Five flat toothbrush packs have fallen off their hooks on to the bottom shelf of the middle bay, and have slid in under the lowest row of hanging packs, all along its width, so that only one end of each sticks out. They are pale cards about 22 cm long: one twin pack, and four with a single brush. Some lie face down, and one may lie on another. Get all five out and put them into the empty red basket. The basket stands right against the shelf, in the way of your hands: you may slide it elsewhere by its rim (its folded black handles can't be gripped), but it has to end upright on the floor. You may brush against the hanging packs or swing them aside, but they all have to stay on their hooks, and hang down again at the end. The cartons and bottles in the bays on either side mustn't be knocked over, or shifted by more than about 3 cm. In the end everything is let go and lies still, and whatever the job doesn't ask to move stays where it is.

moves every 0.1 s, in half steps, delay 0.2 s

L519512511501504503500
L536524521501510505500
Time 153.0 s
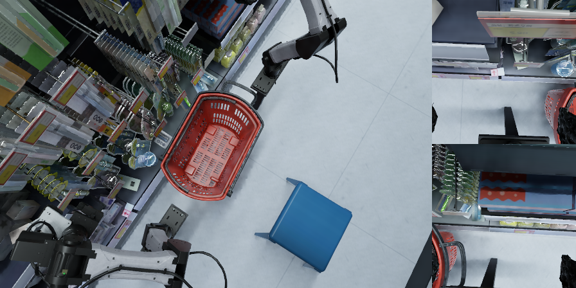C579 R523689421458586529553497585094 L403690232463590523552500585094

L563536535505518508500
L575534538506522513500
L577536539506524510500
L571536537506524506500
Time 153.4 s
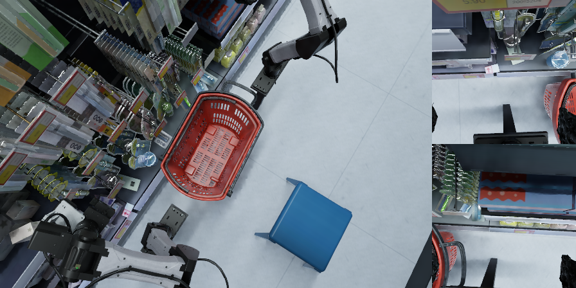C579 R523689421458586529553497585094 L411696236465590526560500580094

L557538536504524500500
L550540537502522497500
L548542540500522496500
L551542544500524496500
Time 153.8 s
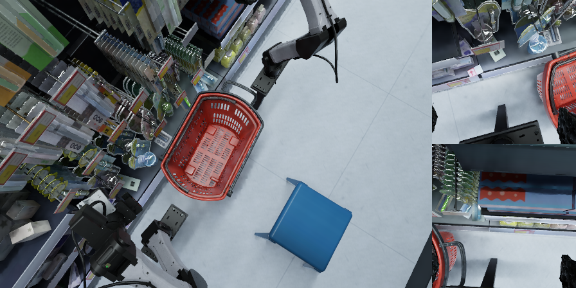C579 R523689421458586529553497585094 L425703243471589535577499564094

L551544547499524495500
L553546552498524496500
L560550559496524495500
L567556568494524494500
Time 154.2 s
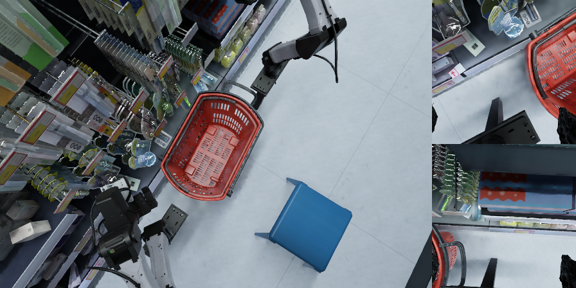C579 R523689421458586529553497585094 L436712250484592537589498545094

L575560573493524496500
L585562576495524497500
L595560575498524499500
L598560574499524497500
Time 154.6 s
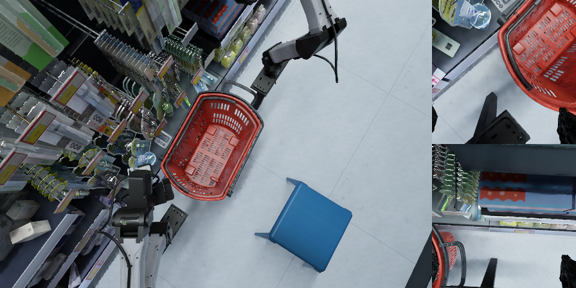C579 R523689421458586529553497585094 L450723259495595531597497525094

L601560572501522498495
L605558570503522499495
L612558566503524499495
L614560563503524499500
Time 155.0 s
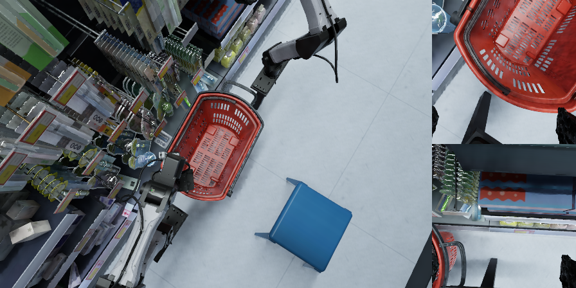C579 R523689421458586529553497585094 L466735268500597524600498506091

L615560561504524500500
L621554563508524498500
L624546565511524497494
L626542566512524495494
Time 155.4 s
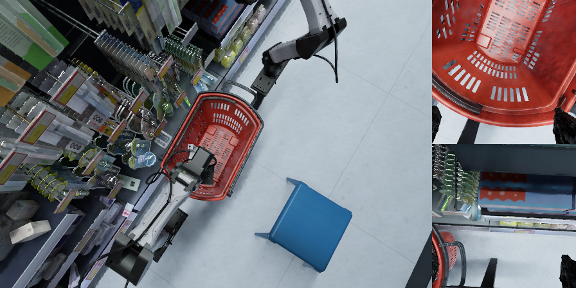C579 R523689421458586529553497585094 L484749274502598518599501488088

L618540561511524497495
L612542555508524498500
L601540546508522498500
L594538542507522500500
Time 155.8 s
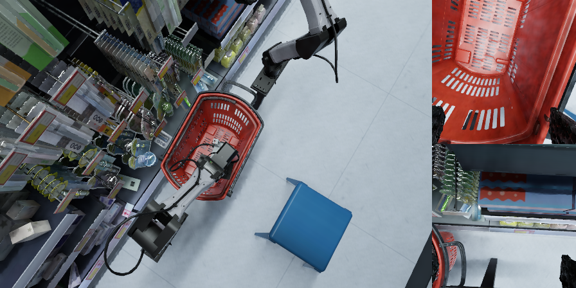C579 R523689421458586529553497585094 L502759281504598518597500475081

L581534532507520500500
L575530531506520501500
L562526525506518501500
L557524522504516500500
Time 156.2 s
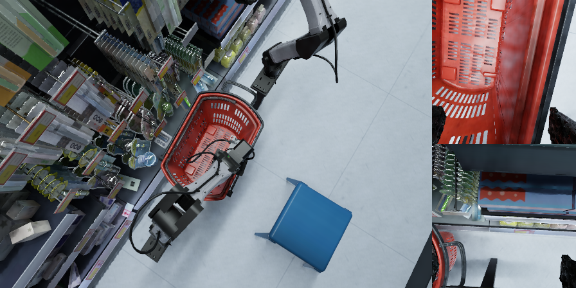C579 R523689421458586529553497585094 L516766286507598518594500465081

L545520518503514502500
L542520516503514502500
L531512511503510502500
L518506509503508502500
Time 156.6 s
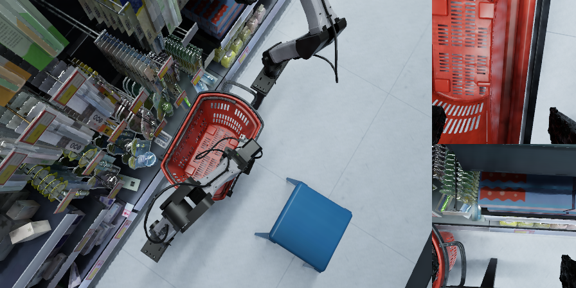C579 R523689421458586529553497585094 L523770288508598519591500459081

L512502507503506502500
L509502508
L509502508
L509502505
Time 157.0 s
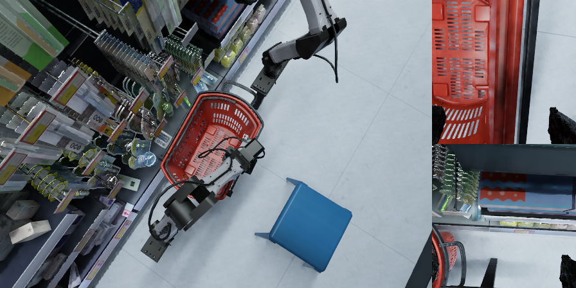C579 R523689421458586529553497585094 L525772289509598519590500457081

L509502505
L508502507
L508502507
L509502505
L509502505
L509502505
L508502507
L508502507
L505502503
L503502502
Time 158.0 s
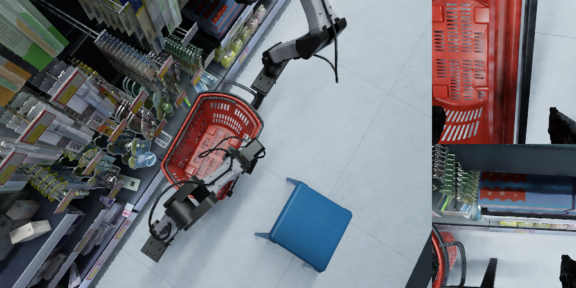C579 R523689421458586529553497585094 L526772289509598520590500456081

L503502502
L502502504
L502502504
L502502504
L502502504
L502502501
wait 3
L502524501
L502546501
L501562503
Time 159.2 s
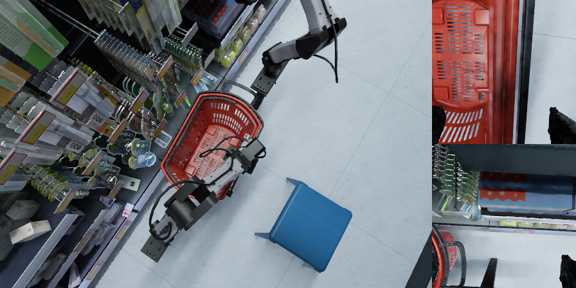C579 R523689421458586529553497585094 L526772289509598520589501455081

L500568500
L497562498
L493558496
L493548496
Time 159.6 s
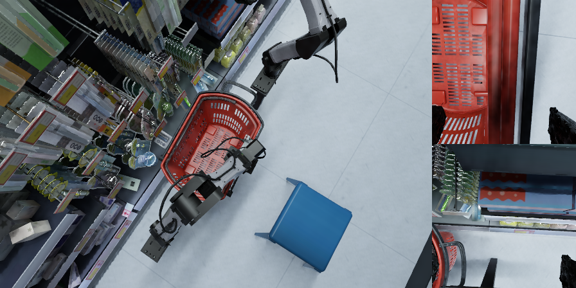C579 R523689421458586529553497585094 L527780290508598520589502455081

L493540496
L491528495499500502460
L490520494499500502460
L489514491498500503460
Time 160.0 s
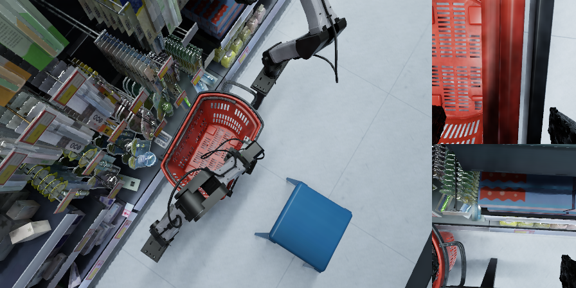C579 R523689421458586529553497585094 L528786290509597521589501455071

L489514491498500503460
L487514490498500503470
L485514491498498503477
L485514491498498503477
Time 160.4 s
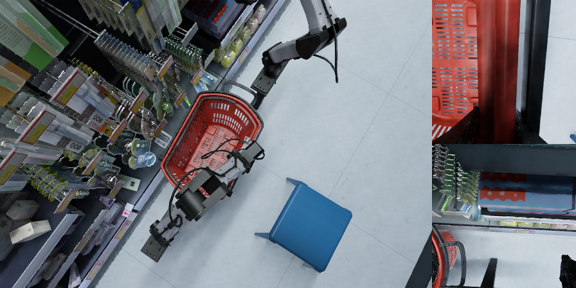C579 R523689421458586529553497585094 L528786290510597521589501455024

L485514491498498503477
R507516481502502501500 L495502485
R514532462502504501500 L506490478
R520556440504508505500 L528488461498500503490
R524562433509514508500 L551486446
R519574444510516511500 L571486435496502502490
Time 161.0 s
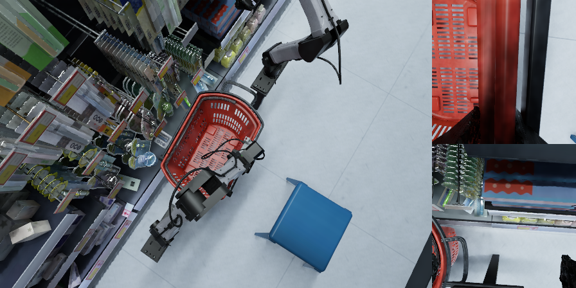C579 R524694416459587526551498586094 L528786290509597521589501455024

R514578462511522513500 L581486434
R501584482508526514500 L580486436497500498490
R488584493508528514500 L573488439
R474584501509530517500 L572488441497498498490
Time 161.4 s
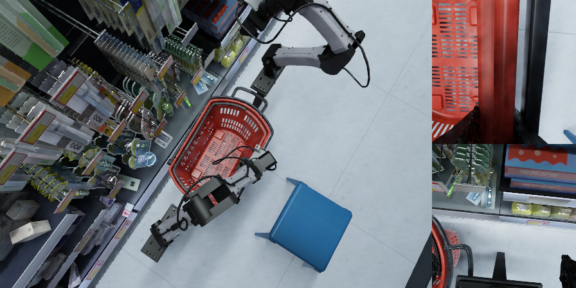C579 R528708402457586527548497587094 L539786281508597521587504451024

R466582503509532520500 L576488443
R453586500508536521500 L577488441
R441586497510538522500 L578488439497498498490
R428590488511538525500 L575488437
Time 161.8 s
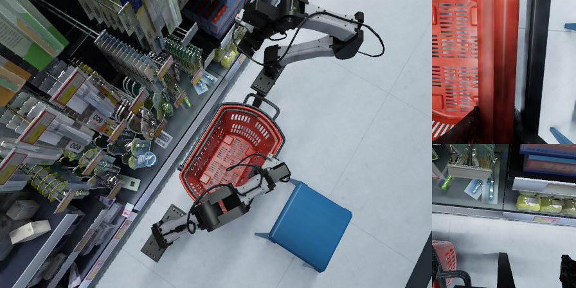C579 R526727397459586529549495587094 L550786273508597522586504450024

R420592482511540525500 L572490438
R419590475510540527500 L562492443494498499490
R418582470508538533500 L554494448494496499490
R423570466506534536500 L543500456493496500490
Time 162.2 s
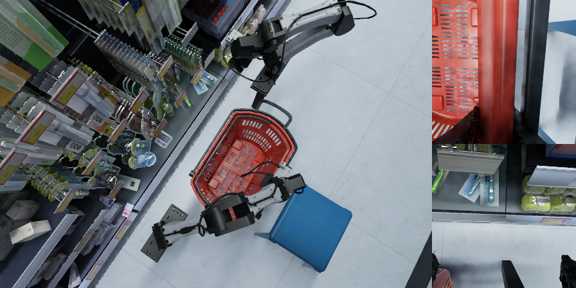C579 R519746392462585537556489582094 L563786265509597523585504448024

R427562466505530538500 L535506460493496500490
R433558467505528538489 L527510467493496500490
R438556468505524535489 L521514468493498500490
R444558469506522534487 L512514472493498500540
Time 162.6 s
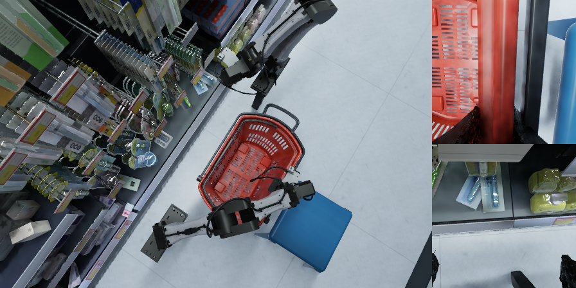C579 R512762385464581546564486575092 L570786261509597523586504449024

R447558468507520532492 L508514475493500500540
R445558467508516530488 L505514475493500500537
R439556461507516532492 L502512485494498499509
R433560460506514534488 L500510493494496499500
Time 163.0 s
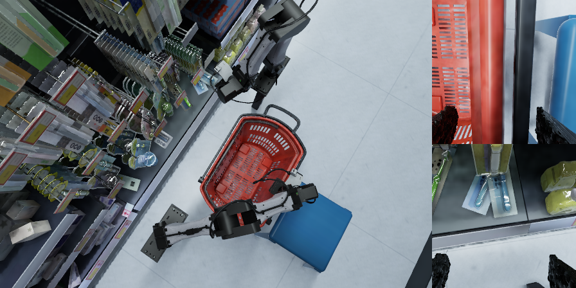C579 R507775380462577552570487570075 L572787258509597523585504448064

R435566461508512530492 L499510495494496499500
R433576467509512528488 L497510493493496500500
R430580470511512528492 L497510493493496500500
R423578477512512526493 L497510493493496500500
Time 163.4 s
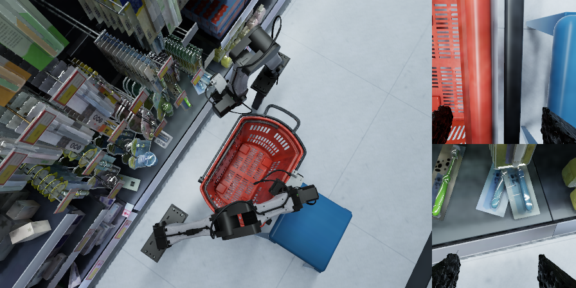C579 R500788373459572556574491567060 L572787258509597523585504448070

R416574485514510523500 L497510493493496500500
R415560498515510518500 L497510493493496500500
R417550511515510514500 L496508495495496501500
R426538523515510509500 L495506497
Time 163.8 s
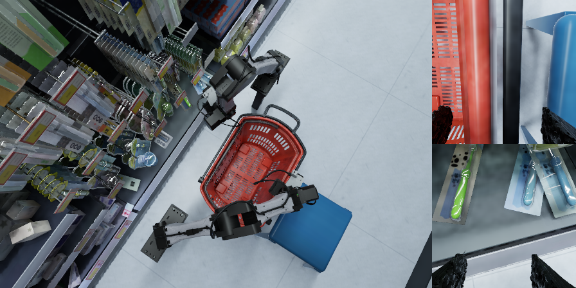C579 R490802367456568558577495564051 L572787258509597522585504448070

R434534528519508504500 L496502500
R449528528518504501500 L496500500
R458524528519504500500 L496500500
R468520530518502497500 L496500502
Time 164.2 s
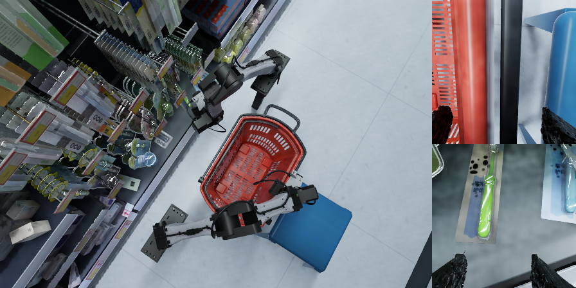C579 R474812365454566560581502559051 L573788257509597520586503448070

R473518530518502497500 L496500502
R489512531519502495500
R500506531519502495500 L496500500
R510502529517502494500 L496502500
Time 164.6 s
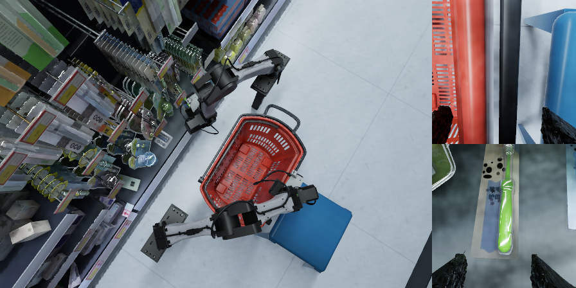C579 R467815365454565561581503558051 L573788257509597520586502449070

R512502530517502494500 L496500500
R512502530517502494500 L497500501
R513502529517502494500 L497500501
R512502530517502494500 L497500501
R512502530517502494500 L495502501
R513502529517502494500 L493502500
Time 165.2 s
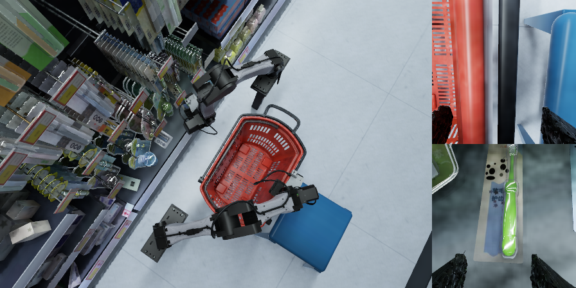C579 R466816365454564561581503559051 L573788257510597520586502449070

R513502529517502494500 L494502499
R512502530516502496500 L494502499
R512502530516502496500 L494502499
R512502530516502496500 L494502499
R512502530516502496500 L494502499
R512502530516504496500 L494502499
R512502526515504495500 L494502499
R512502523512502495500 L494502499
R511502521512502495500 L494502499
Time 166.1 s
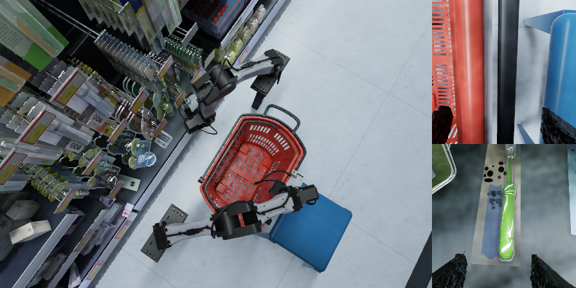C579 R466816365454563562581501559051 L573788257510597520586502449070

R513502522512502495500 L496502500
R513502522512502495500 L496502500
R513502522512502495500 L496502500
R513502522512502495500 L495502497
R513502522512502495500 L495502497
R512504519510502494500 L496502500
R510502515508502495500 L496502500
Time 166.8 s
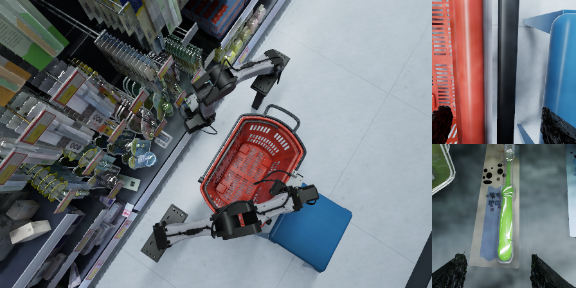C579 R466816366454562563581501558051 L573788257510597520586502449070

R504500509505502496500 L496502500
R502498504 L497502498
L495502497
L496502500
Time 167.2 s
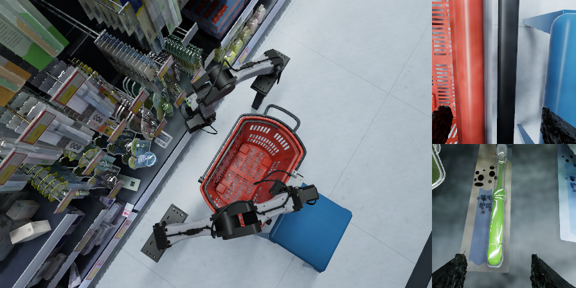C579 R467816368455561566582498558051 L573788257510597520586502449070

L496502500
L496502500
R495504504 L495502497
R493508508 L497502498
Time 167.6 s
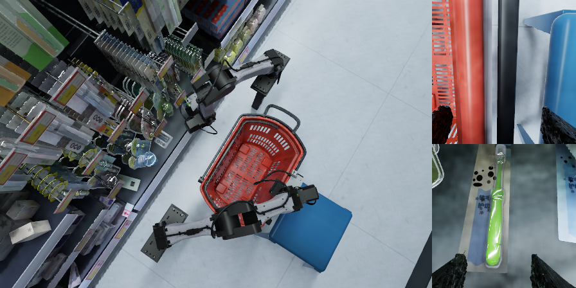C579 R468816368456561566582497558051 L573788257510597520586502449070

R492510509 L496502500
R491510511 L496502500
R486510508 L496502500
R484510504 L496502500
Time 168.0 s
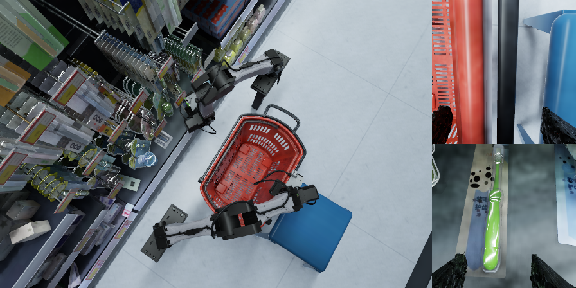C579 R467817370457561567582495557051 L573788257510597520586502449070

R480510502 L496502500
R478510501497500505500 L497502498
R479510499496500507500 L497502498
R477510500496500507500 L497502498
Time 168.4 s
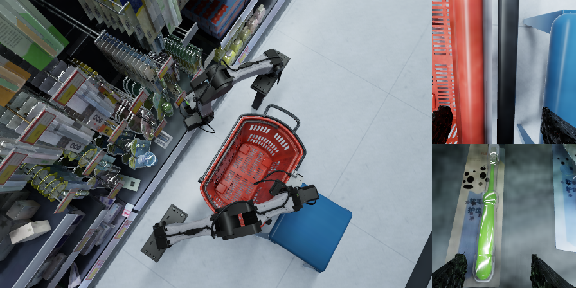C579 R467818372459561568582493557051 L573788257510597520586502449070

R480512502496500507500 L496502500
R479512499496500507500 L496502500
R479512499496498507500 L497502498
R480512498496498507500 L497502498
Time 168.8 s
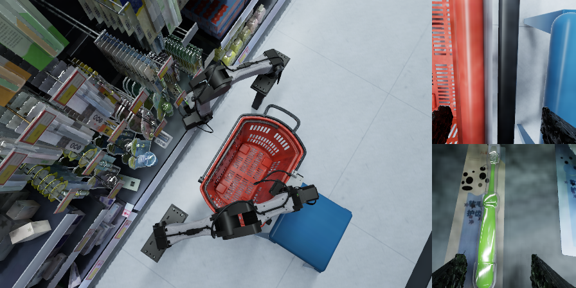C579 R466820373459561568583493556051 L573788257510597520586502449070

R480512498496498507500 L497502498
R480514498496500507500 L496502500
R481514496496500507500 L496502500
R481514496496498507500 L496502500
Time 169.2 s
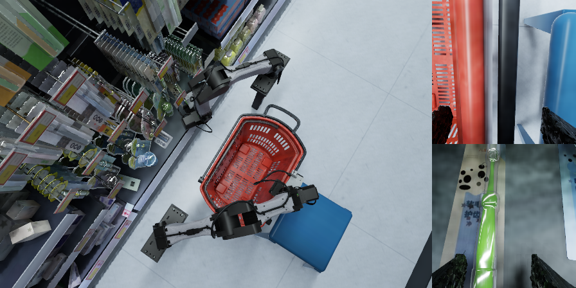C579 R465823374459560568583493556051 L573788257510597520586502449070

R484514495496498507500 L496502500
R486516496496498507500 L496502500
R487520495494498506500 L496502500
R491526495493498503500 L497502498
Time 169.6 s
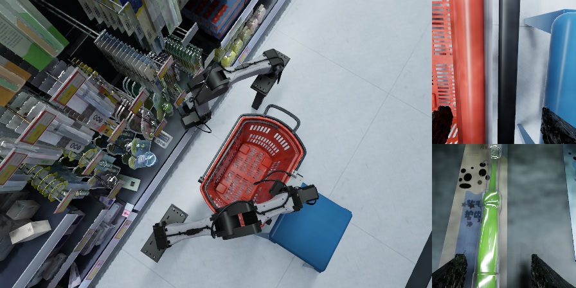C579 R463824374459559569583493555051 L573788257510597520586502449070

R500500500500500500500
R500500500500500500500
hold
hold
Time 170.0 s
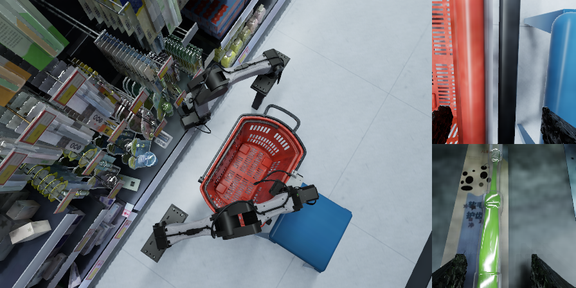C579 R462824375457557570583495555051 L573788257510597520586502449070

R503502499498500499495
R503502499498500499495
R503502499498500499492
R503502499498500499492
R503502499498500499492
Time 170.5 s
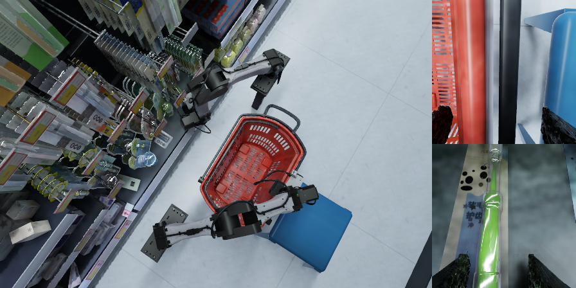C579 R462824375457557570583495555045 L573788257509598520586502449070

R501502498498500499492
R501502498498500499492
R501502498498500499492
R501502498498500499492
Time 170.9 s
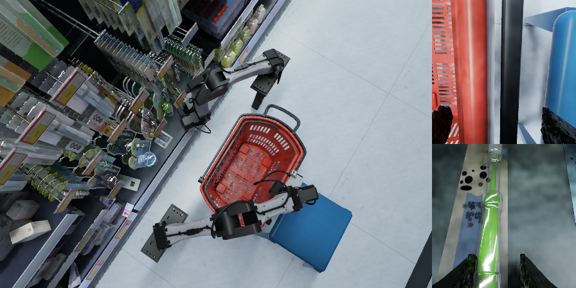C579 R462824375457557570583494555033 L572788257509598520586503449070

R501502498498500499492
R501502498498500499492
R499502497498500499492
R499500497497500501492
